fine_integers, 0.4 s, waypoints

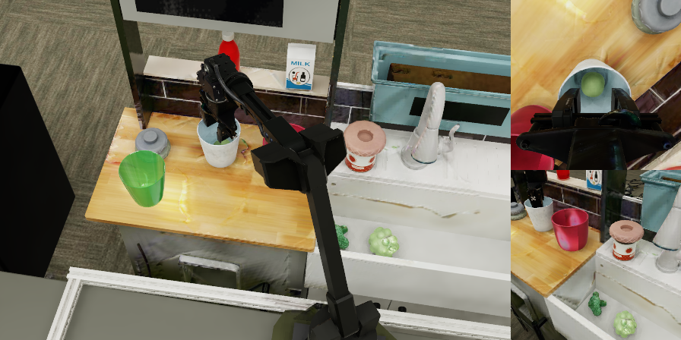R 341 244 231, 6 5 -100, 71 70 8, 32. Camera -338 68 1091, 57 9 -82, 16 -99 0
34081,24414,23129,11912,28696,1070,3235

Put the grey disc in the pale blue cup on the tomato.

33893,27792,26032,7100,29768,1012,3973
